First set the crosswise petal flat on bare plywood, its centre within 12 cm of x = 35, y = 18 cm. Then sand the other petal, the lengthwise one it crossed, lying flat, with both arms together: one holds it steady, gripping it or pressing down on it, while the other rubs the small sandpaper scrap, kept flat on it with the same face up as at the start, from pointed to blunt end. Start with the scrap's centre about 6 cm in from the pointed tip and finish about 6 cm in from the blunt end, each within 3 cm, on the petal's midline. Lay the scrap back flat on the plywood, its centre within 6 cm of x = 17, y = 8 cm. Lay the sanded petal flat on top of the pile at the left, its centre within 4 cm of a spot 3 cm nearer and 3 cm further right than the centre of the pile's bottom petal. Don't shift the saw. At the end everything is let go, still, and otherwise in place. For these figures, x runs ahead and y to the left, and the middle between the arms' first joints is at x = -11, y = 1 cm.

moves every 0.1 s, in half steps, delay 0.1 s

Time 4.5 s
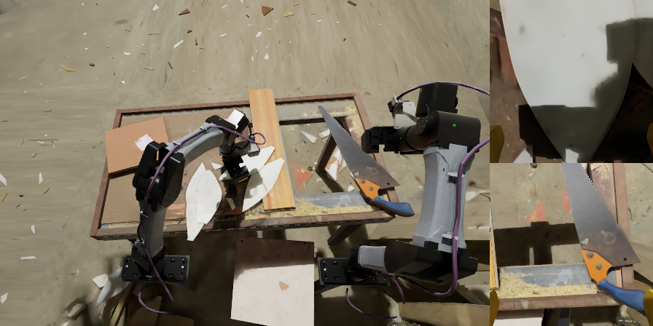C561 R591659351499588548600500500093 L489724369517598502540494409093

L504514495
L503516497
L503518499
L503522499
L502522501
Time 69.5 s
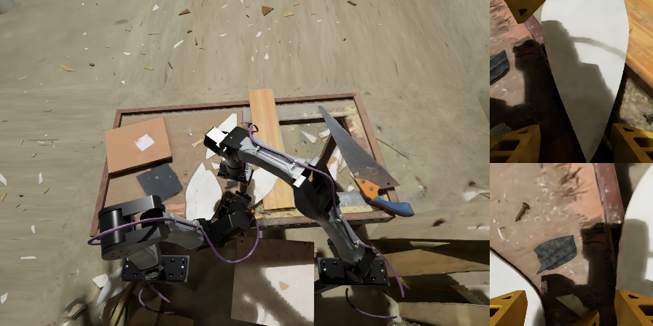C561 R488716354497600506596505472055 L495729333538559571587504451043

R671436533510484478500 L527390503487502501508
R691442525515482481500 L542396519478500499508
R690434518523476488500 L547426532458500510518
R668424526533472500500 L540452542443498520514
R658426525537468506500 L546470545430500530521
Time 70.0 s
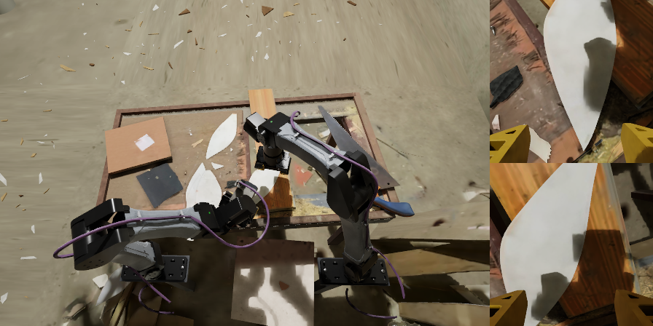C561 R523709358508599506597493475055 L497716335531574560586506449061

R656436518538466504500 L546480538421502534515
R653444506534466502500 L539484526424504532518
R648446499535464500500 L528486517432504529510
R623452499532466501500 L516510503447504520509
R603458500528466502500 L512532499460504515505
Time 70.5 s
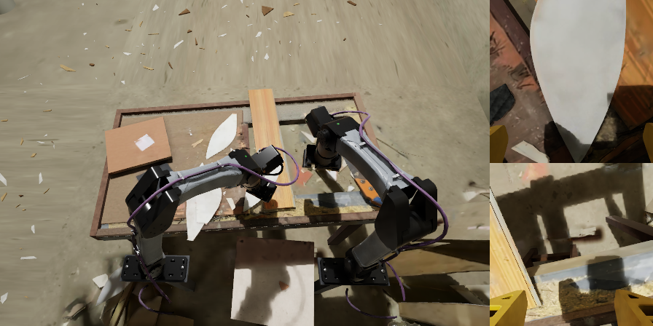C561 R559701356507598518599496484055 L505716345508598520586504449089

R563476506523470502500 L509540495478502505500
R537494510518474504500 L515534505490502498500
R508496512518480504500 L525506513502500490500
R495488515517484506500 L527494519506498487500
R487480518520488505500 L526492520508498488500
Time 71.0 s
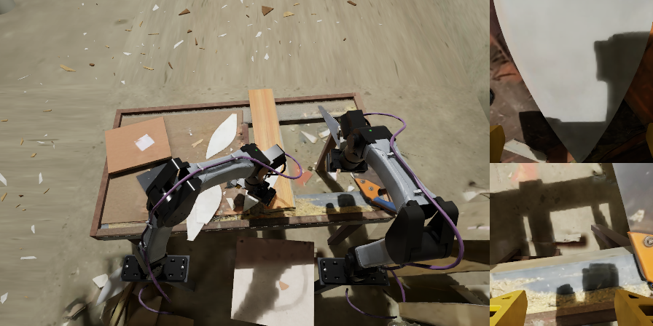C561 R574701354506598521600495494055 L503724342498600504584503446092

R488476517520492505500 L526492520508498488500
R489476515520494505500 L525492522508498488500
R490478513517494506500 L525492522508498488500
R490478513517494506500 L525492522508498488500
R490478513517494506500 L525492522508498488500
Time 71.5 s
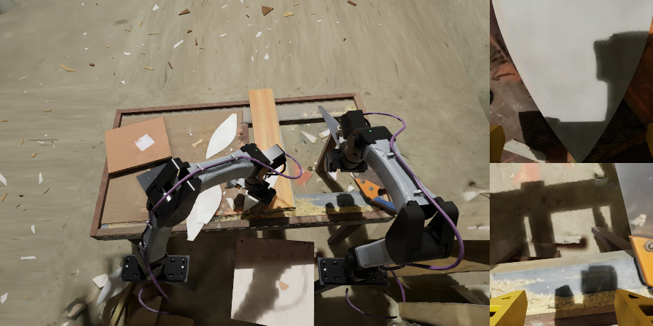C561 R573701355505597522600496496055 L503724342498600503584503446092

R490478513518496504500 L525492522508498488500
R492478514518496504500 L525492522508498488500
R492478514518496504500 L526492520508498488500
R490478513517496506500 L526492520508498488500
R490478513517496506500 L522492519508498488500
R492478514518496504500 L521492516507498490500
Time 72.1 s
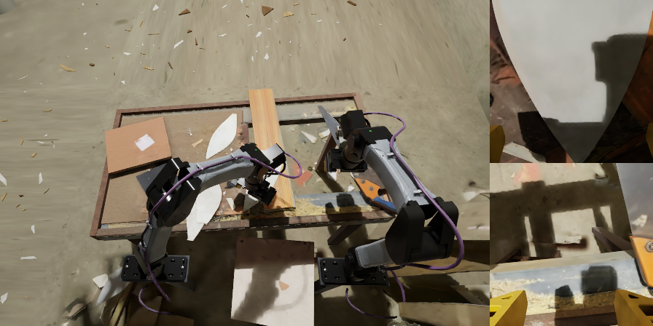C561 R573701355505597522600496496055 L504724343500600504584502446092

R492478514518496504500 L519492515507498490500
R492478514518496504500 L518492515506498492500
R490478513517496506500 L518494515506498492500
R491478511517496506500 L518494515506498492500
R492480512515496505500 L518494515506498492500
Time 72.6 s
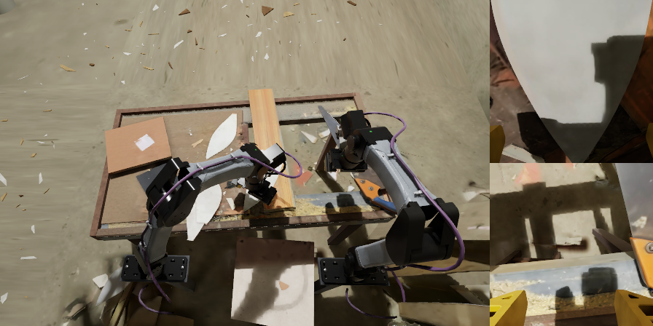C561 R573701355505597523600496496055 L504724343500600504584502446092

R493486510512496503500 L518492515506498492500
R493488510510496502500 L518492515506498492500
R494488508510496502500 L516492514505498494500
R494488508510496502500 L515494511505498494500
R494488508510496502500 L513494510505498494500
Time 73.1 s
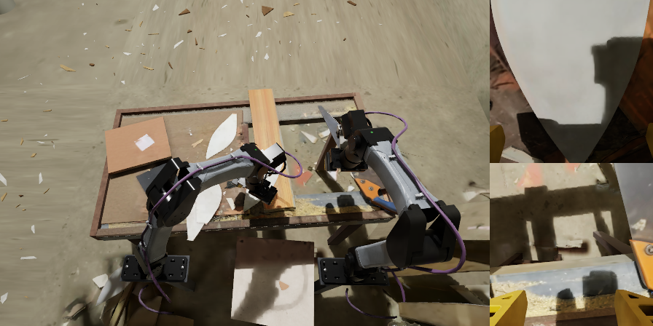C561 R573700355504597525600497496055 L505724344501600505584501446092

R494488508510496502500 L513494510505498494500
R494488508510496502500 L513494510504498495500
R494490508510498502500 L511494509504498495500
R495492506507498503500 L511494509504498495500
R496496505 L511494509504498495500
R497498503 L511494509504498495500
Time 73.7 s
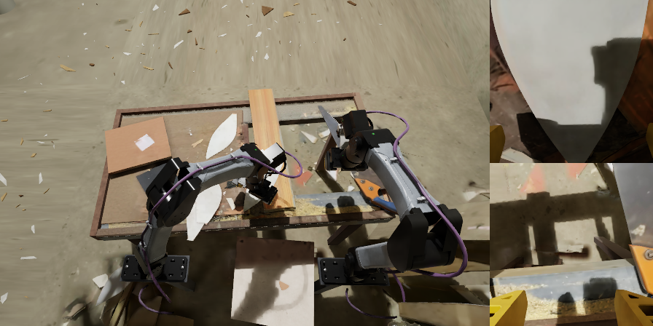C561 R573699356503596529600498497055 L505724344502600505584501446092

L511494509504498495500
L511494509504498495500
L509494509
L507494508
L506494505
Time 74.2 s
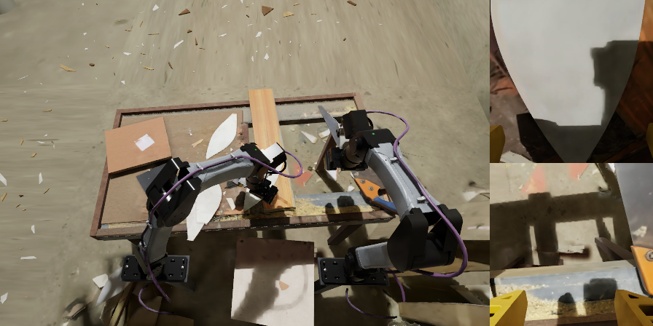C561 R572699356502596529600498498055 L506724344503600506584501447092

L506494505
L504500506
L502506505
L498510504
L495514502
L492520499
L494520499
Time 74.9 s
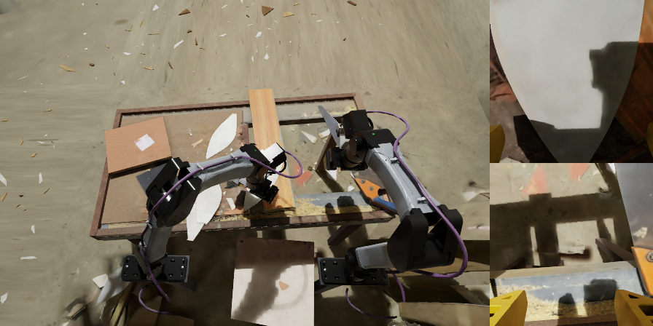C561 R572698356502596529600499498055 L506725345504600506585500447092

L496522500
L496524500
L495528498
L495530498
L495524498
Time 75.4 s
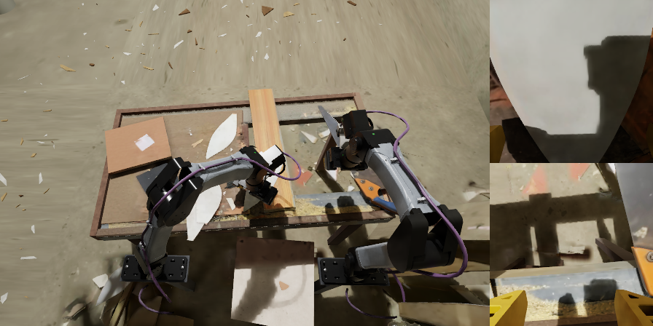C561 R572698356502596529600499498055 L506728345504600507585500447092

L496522498
L496522498
L495526498
L493532497
L493538497
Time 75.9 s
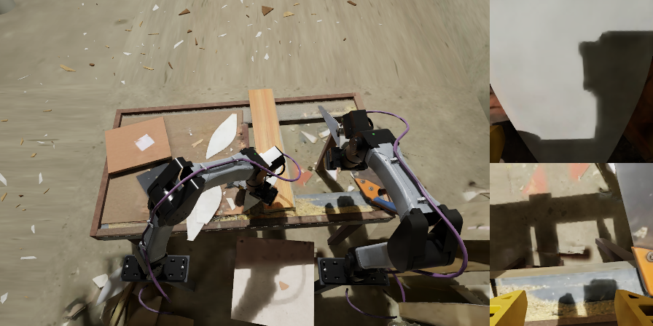C561 R572698356502596529600499498055 L506730345505600507585499447092

L500500500500500500500
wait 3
L499504502
L499506502
L500508500
L500508500
L498508499500500500494
L498508499500500500494
